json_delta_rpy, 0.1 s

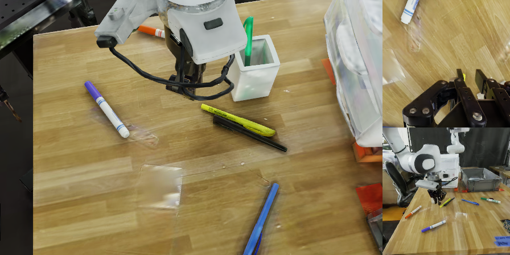R 548 106 56, 0 -1 -100, -32 95 0, 26. Camera 759 -133 539, -30 33 -89, 74 67 0

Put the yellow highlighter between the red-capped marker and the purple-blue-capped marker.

{"arm": {"position": {"x": 3.3, "y": 0.3, "z": -0.3}, "grip": 0.29}}
